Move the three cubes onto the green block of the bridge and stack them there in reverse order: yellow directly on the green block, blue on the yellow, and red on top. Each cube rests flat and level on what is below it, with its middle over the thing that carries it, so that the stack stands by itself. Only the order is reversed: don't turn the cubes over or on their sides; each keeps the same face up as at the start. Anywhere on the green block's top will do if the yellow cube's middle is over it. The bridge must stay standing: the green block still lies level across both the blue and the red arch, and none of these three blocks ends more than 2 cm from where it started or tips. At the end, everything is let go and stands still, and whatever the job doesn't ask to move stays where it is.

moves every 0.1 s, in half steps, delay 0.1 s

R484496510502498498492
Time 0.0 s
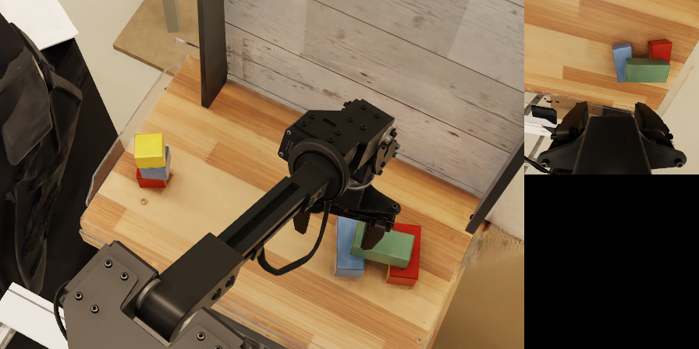C567 R518689315495598481403500525056

R465494517506496499492
R445494528508490499495
R430492533508484499500
R432496534508484501500
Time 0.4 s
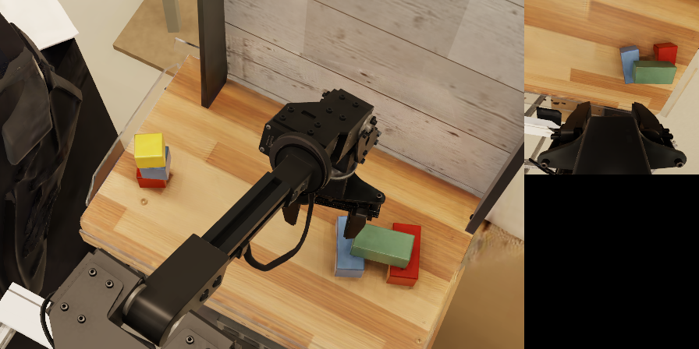C567 R513688318498599483403502523049

R432496536508484501500
R429496539510484502500
R424494543512482500500
R442494531508486499500
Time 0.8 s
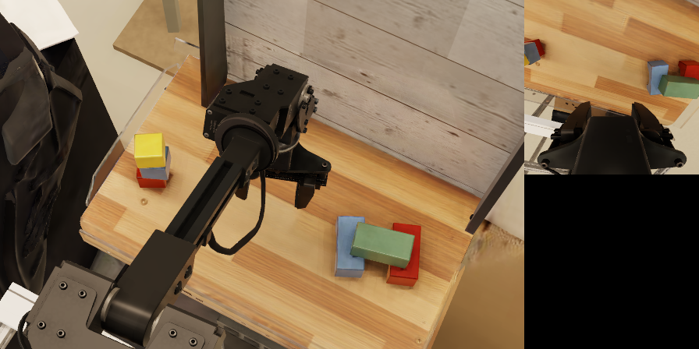C567 R501687325499599487401501515049

R443500529506488501500
R434504534508486501500
R423508540508482501500
R439508527504486503500
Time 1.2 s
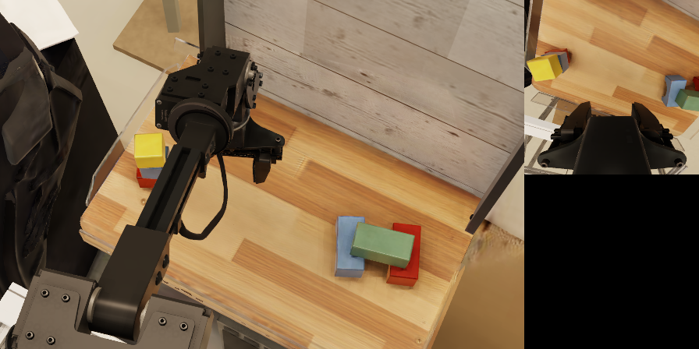C567 R491686331502600492400502508049

R443510525504488503500
R443512527504488501500
R441510529506486499500
R457508517504488501500
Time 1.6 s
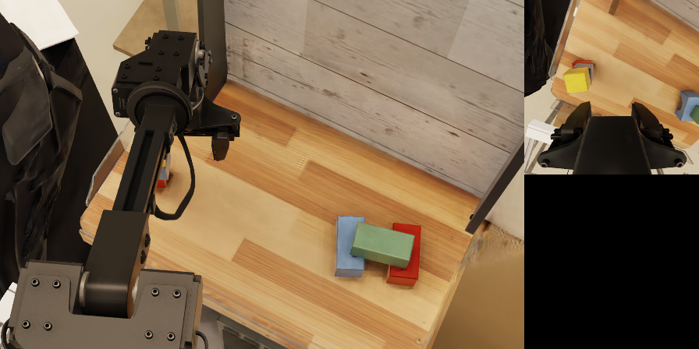C567 R481687336502600496400503502049

R466510513502490500500
R470512513502492500500
R468512513502494500500
R472512510502494502500
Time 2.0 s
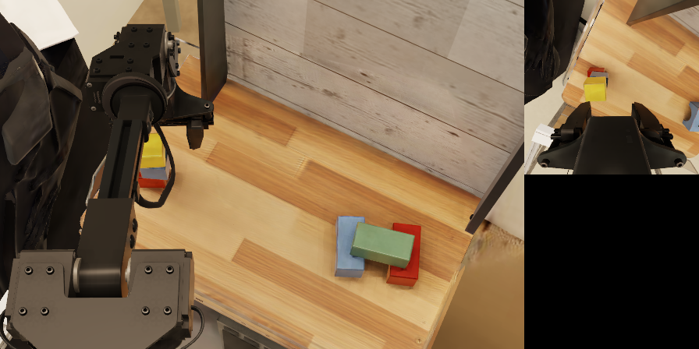C567 R475688339503600498400503498049

R476510508502494500500
R483508505
R483510505
R485514504
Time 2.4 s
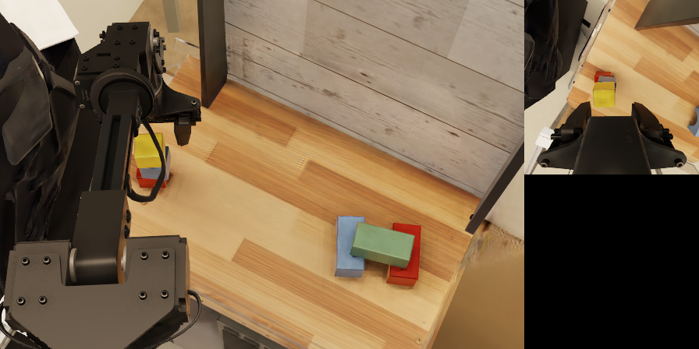C567 R473689341503600498400503497049

R486516502
R488514500
R490508500
R492506499
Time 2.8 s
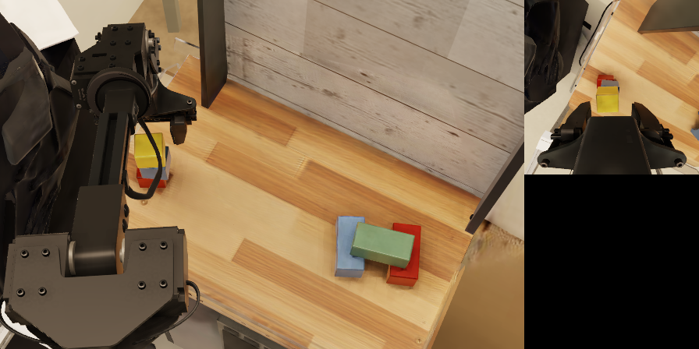C567 R471691342503600499400503497049

R492506497
R492506497
R492506499
R492506499
R492504499
R492504499
R492506497
R492506497
R492504499
R492504499
R492506497
R489516494500496502500
R483528491
R485520494
R489524490496496501500
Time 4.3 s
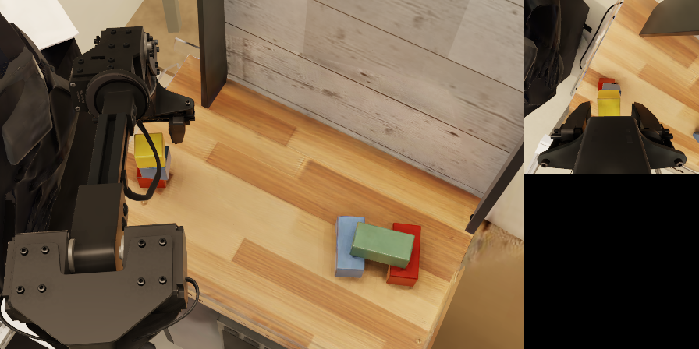C567 R471693342502600501400502496049

R493524495498496502500
R493526493498496502500
R493518493
R495518495
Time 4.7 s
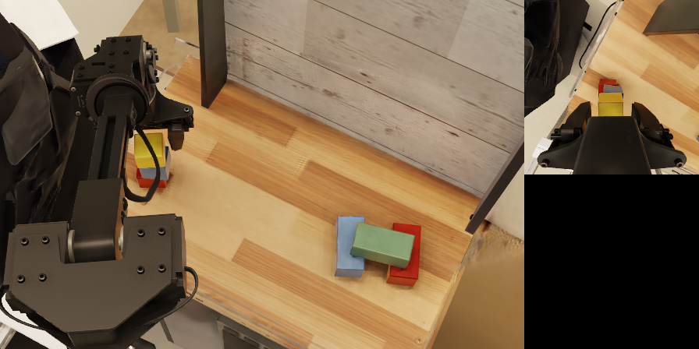C567 R470696342503600500400503496049

R497520495
R495520493
R497520493
R497518493
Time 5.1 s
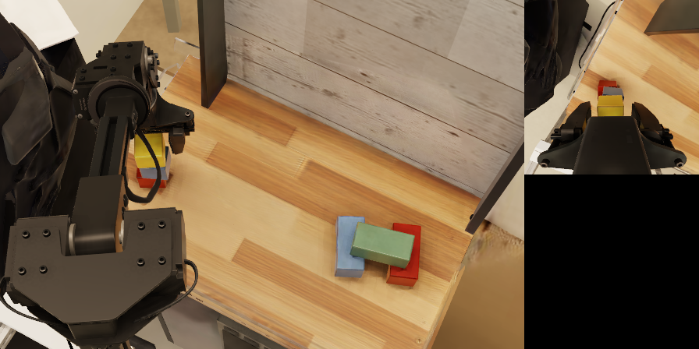C567 R470698342503600500400503496049

R495514493
R495510493
R495506495
R495506495
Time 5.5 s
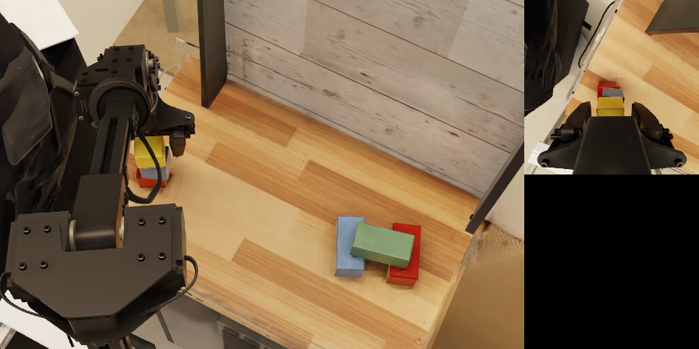C567 R471699342503600500400503496049

R495506495
R495506495
R495506495
R494506497
R496504497
R496502497
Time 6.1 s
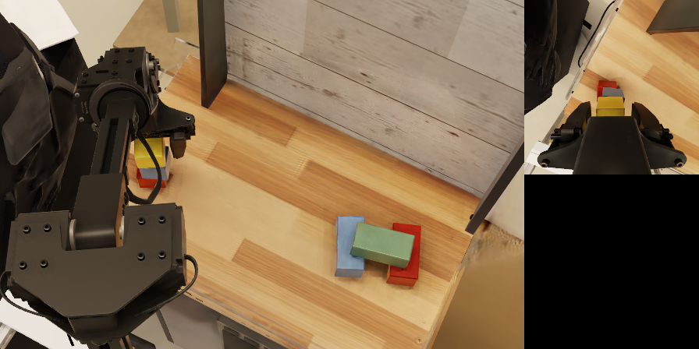C567 R471700342503600500400503495049

hold
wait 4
R498502500500500502469
R498502500498500502469
R500500500500500500481
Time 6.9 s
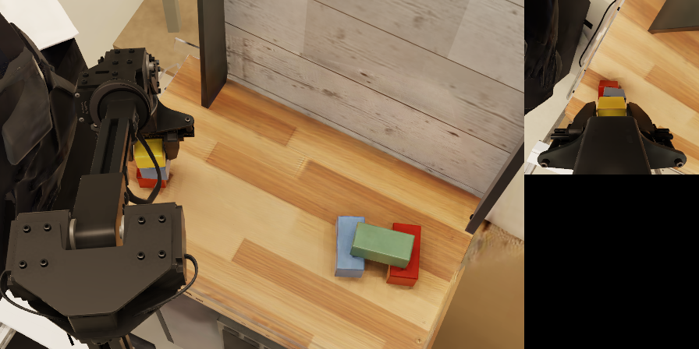C567 R470700341502600499400502495033

R500500500500500500490
R502500500498500500490
R502500500498500500490
R504478503502502500490
R505456507504504501490
R532456493502506500490
R556464481502510500490
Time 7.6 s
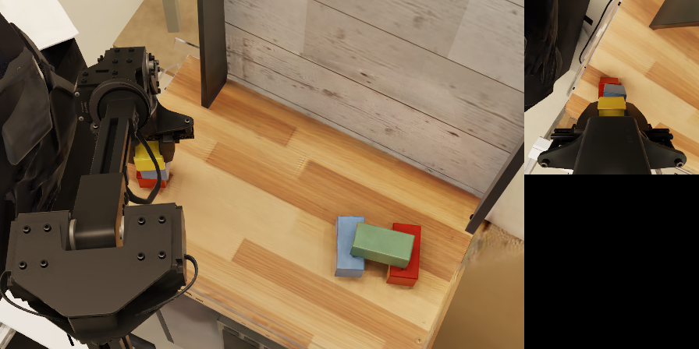C567 R470698341502600497400502494029

R573472473502514500490
R578482468500516500490
R573484471500514500490
R573486471500514500490
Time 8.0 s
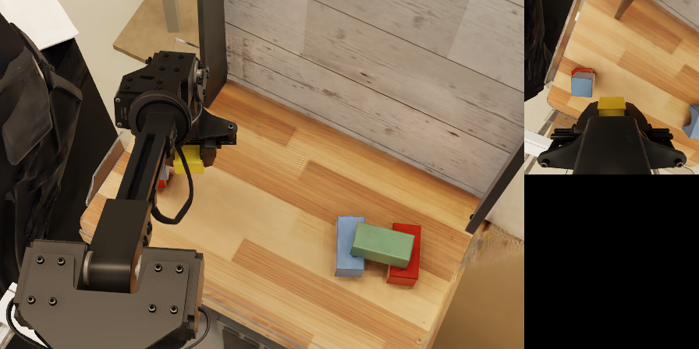C567 R483694337502600499400502500029

R574488469500514500490
R576490470500516500490
R576490470500516500490
R576492468500516500490
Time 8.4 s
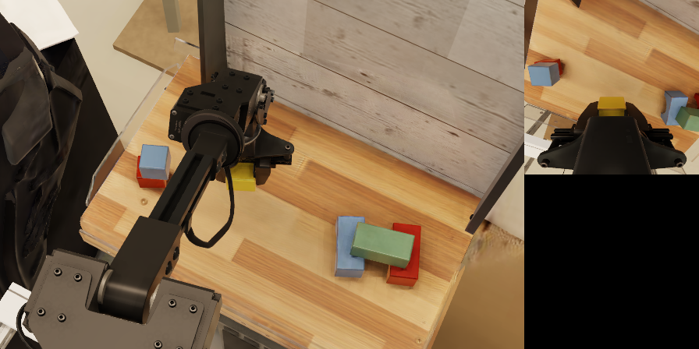C567 R496693331502600499400502507029

R574492467500516500490
R574496467498516500490
R576500470498516502490
R575502474500514502490
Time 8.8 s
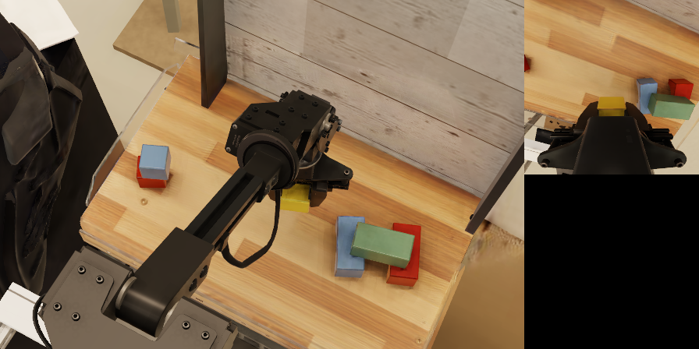C567 R510693326502600499401502515029

R571500475500514500490
R562502478500512500490
R554500480500510500490
R537500486500508500490
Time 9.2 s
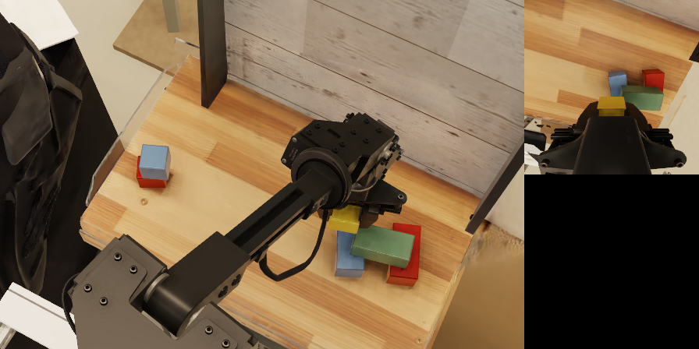C567 R522694321501600499402502521030

R530500491500506498490
R528500492
R528500492500504500490
R526500492
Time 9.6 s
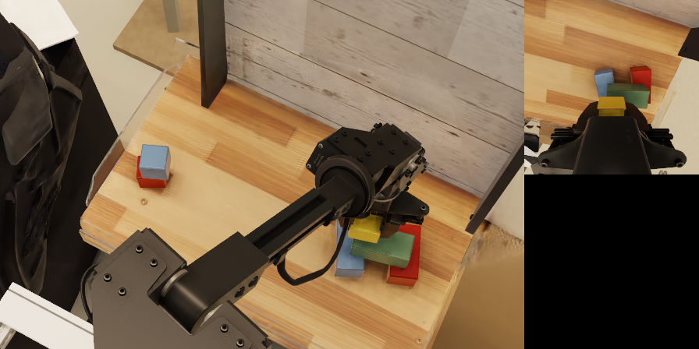C567 R526694319501600498403501523030

R522500491500506498490
R515498494
R515500494
R519504495
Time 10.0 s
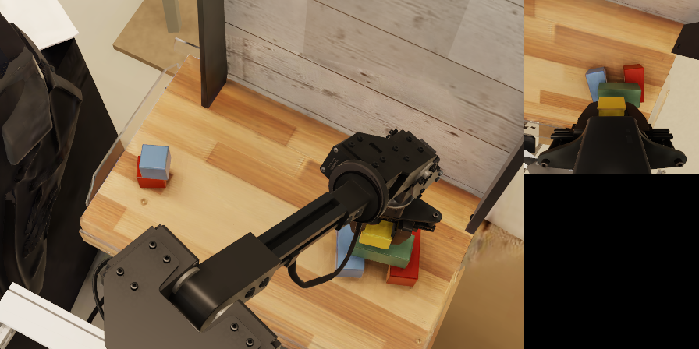C567 R529695318501600498403501525030

R519504495
R515500496
R510496500
R508496501
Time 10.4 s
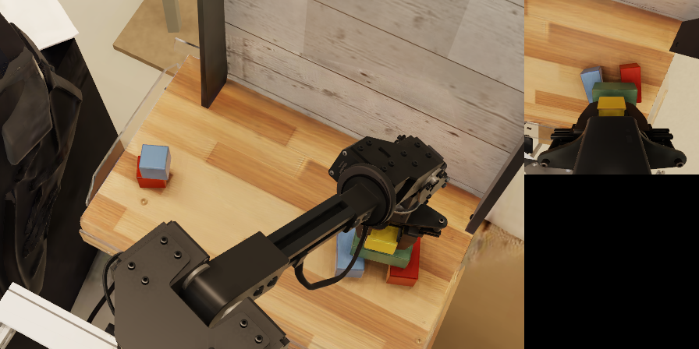C567 R530696317500600497403501526030

R508496499
R508496501
R508496501
R508496499
R508496499
R508496501
R508494501
R508496499
R508496499
R508496501
R510502500
R514506500501504496490
R512504500
R509506497
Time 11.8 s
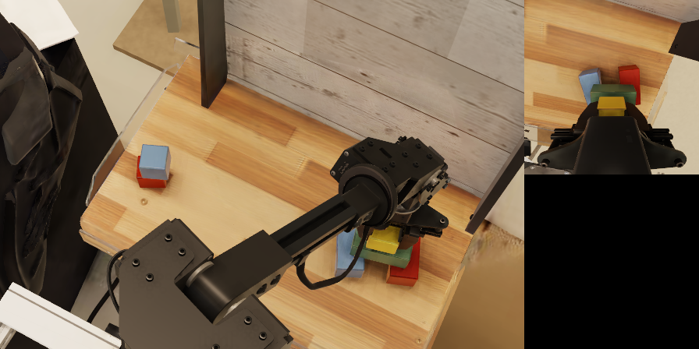C567 R531697317500600498403501526030

R505508495
R501510494498504500490
R501506494
R501508494
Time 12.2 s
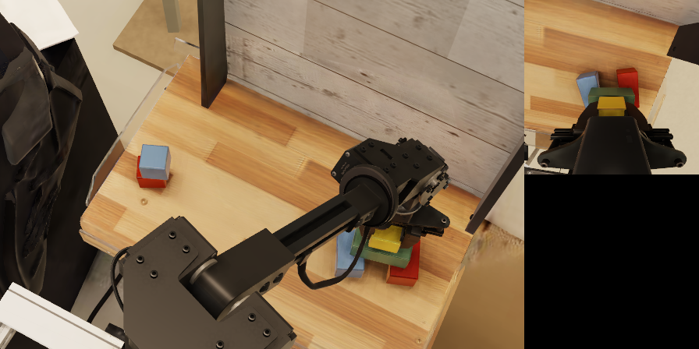C567 R531698318502600499403502526030

R503506496
R503504496
R503502496
hold
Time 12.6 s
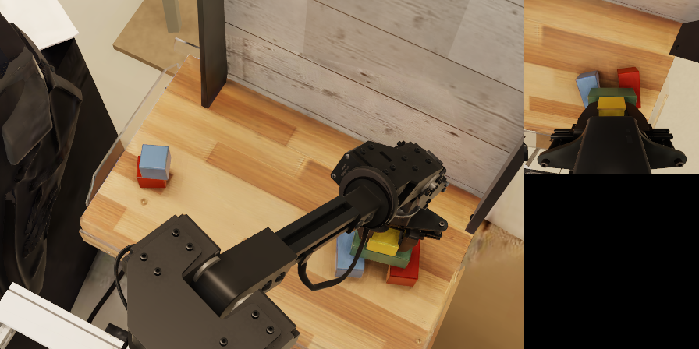C567 R531699317501600499404502526030

hold
hold
R504500499
hold
R502500498500500500520
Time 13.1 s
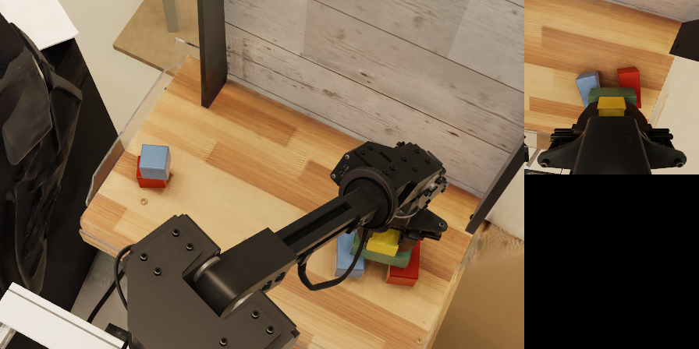C567 R531699317501600499404502527030

R502500498500500500520
R502500498500500500514
hold
hold
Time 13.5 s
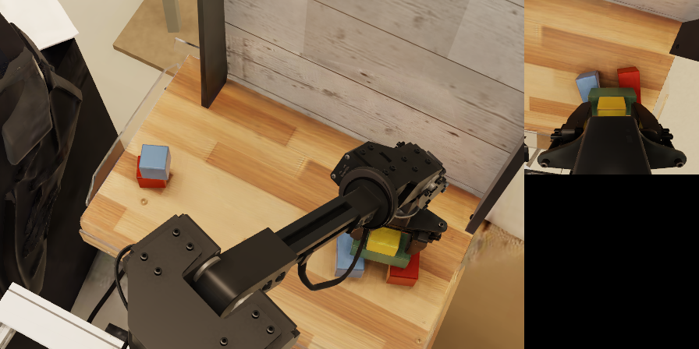C567 R531700317501600499404502527048

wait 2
R504476501
R505454505503500496500
R486440512503496496500
R469434519503494496500
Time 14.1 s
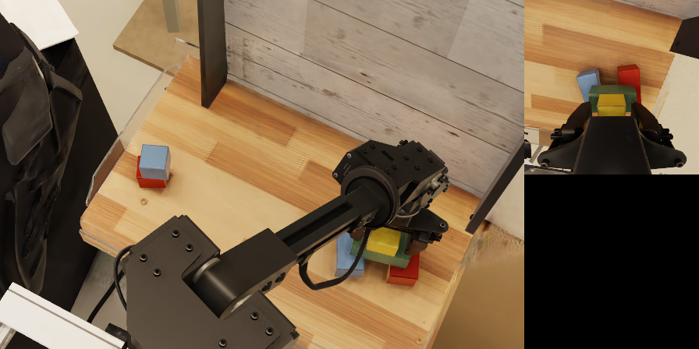C567 R531697317500600498404501528048

R448454524502492498500
R431476527500488500500
R425488524498488500500
R421498524498490500500
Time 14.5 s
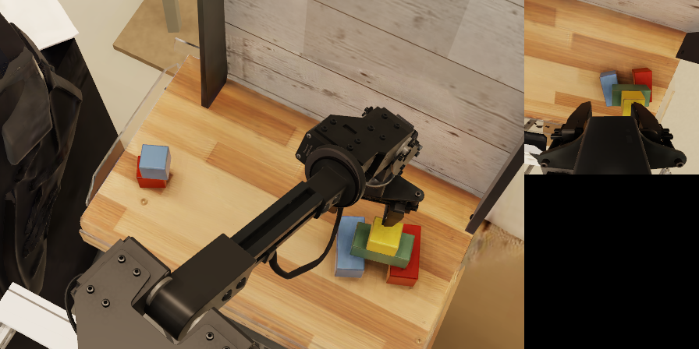C567 R522690322502600500403502524048

R423504526500488500500
R425506528502486498500
R448502520502492498500
R448504520500492500500
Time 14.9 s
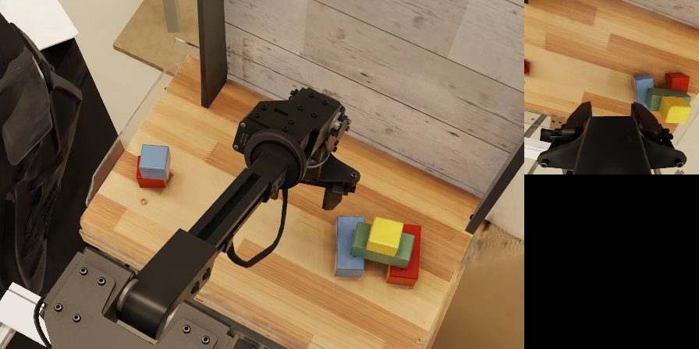C567 R509692326501600498402501519048

R440512521500492500500
R427518525498488500500
R443514517498490502500
R446508520500490500500
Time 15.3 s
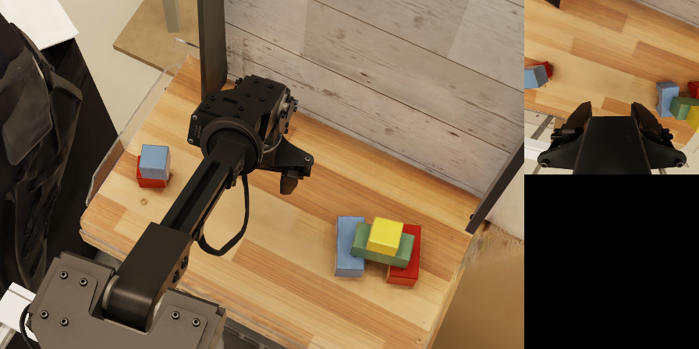C567 R498693330501600499401501515048

R437510526502492500500
R426510533502490498500
R446506522500492500500
R450506520502490500500
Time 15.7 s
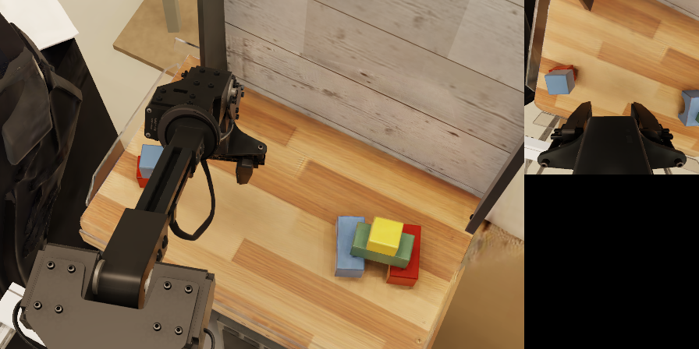C567 R487696334501600498401501511048

R450508522502492500500
R448508522500492500500
R459504518500494500500
R467504515
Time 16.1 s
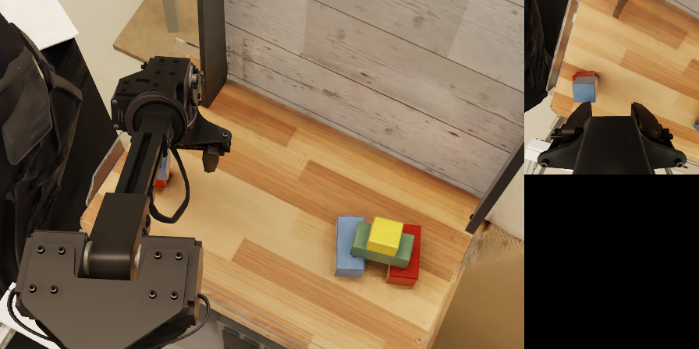C567 R479697338501600498400501508048

R471504514502496500500
R472502512
R476500510
R478500511
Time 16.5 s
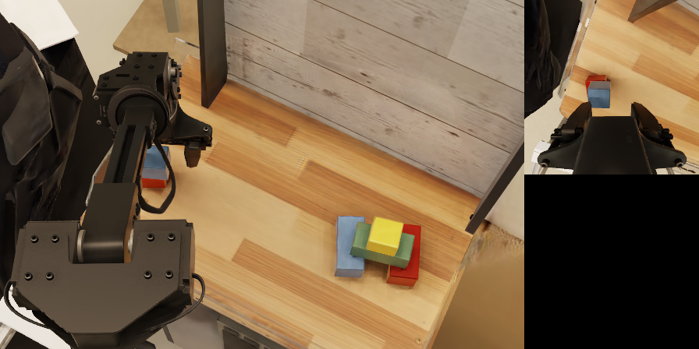C567 R474698339501600498400501506048

R483500507
R485502508
R484504510
R482504509
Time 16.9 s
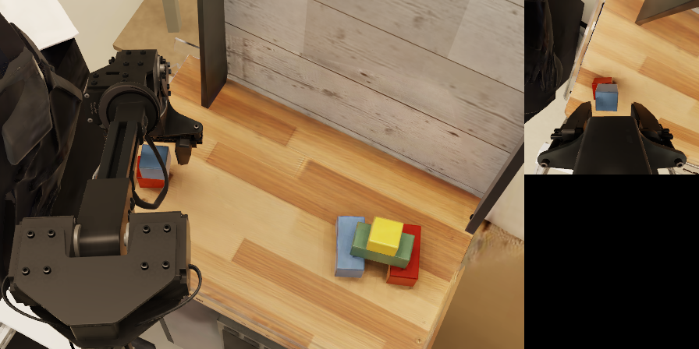C567 R472699340501600498400501506048

R487502508
R491498505
R493496505
R495496505
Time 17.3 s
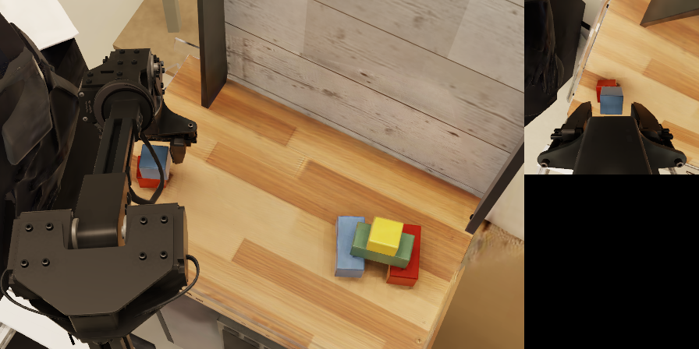C567 R471700341501600498400501506048

R495496503
R495496503
R495496503
R495498503
R495496503
R495498503
R495498503
R495496503
R495496503
R497498504
R498510502500498498500
R496522497
R497524495
R499522496
R501520494
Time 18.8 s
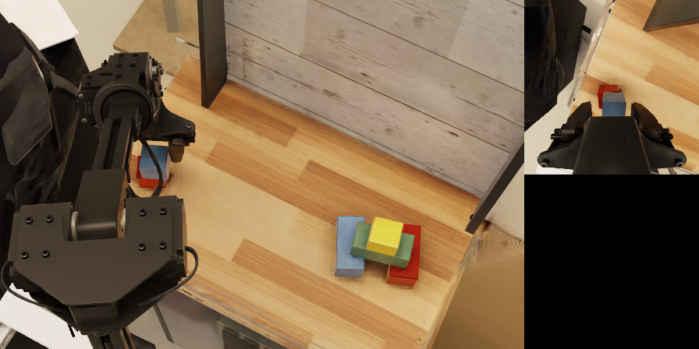C567 R470702342501600500400501506048

R501518496
R499516496496500499500
R499516496
R501518496
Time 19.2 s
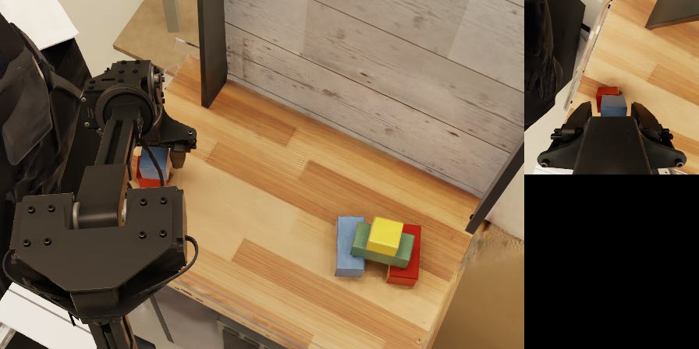C567 R470706342501600499400501506048

R501510496
R501506494
R501502496
hold
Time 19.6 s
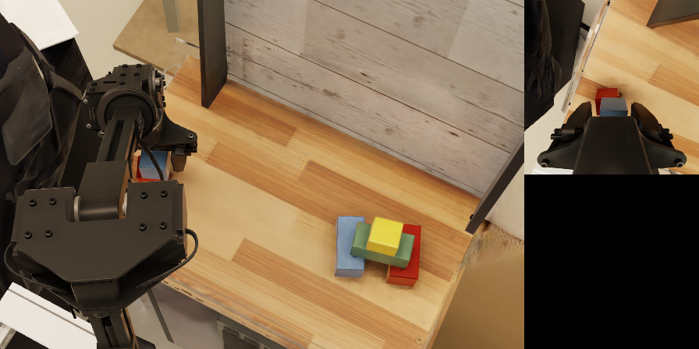C567 R470707342501600499400501506048

hold
R500502498500500498471
R498502498500500498471
R500500498500500500482
R500500498500498500490
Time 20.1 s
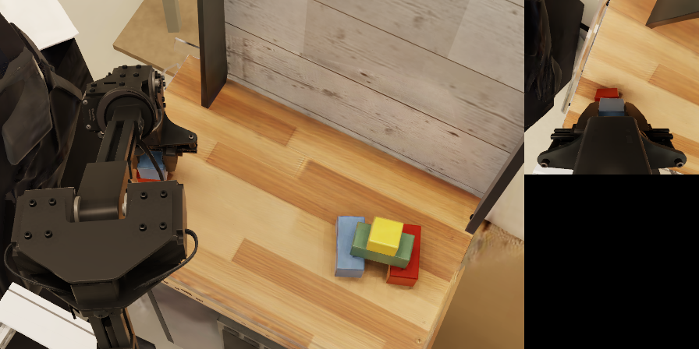C567 R470707342501600499400501506029

R498500498500498500490
R498500500500500500490
R499476504502500498490
R499454508504500501490
R522434500504502501490
R542420493504504499490
R559432483504506499490
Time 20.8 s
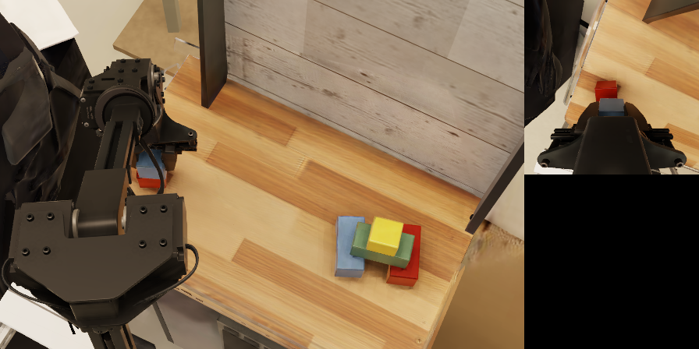C567 R472702340501600498400501507029

R568450479502508498490
R570462471498508500490
R546476477
R548482477500506500490
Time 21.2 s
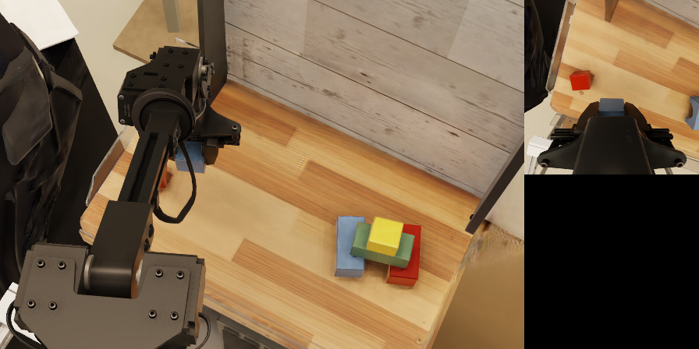C567 R483692337501600499401501511029

R559480473500504500490
R572476467498508500490
R548480477500508500490
R548484479500508500490
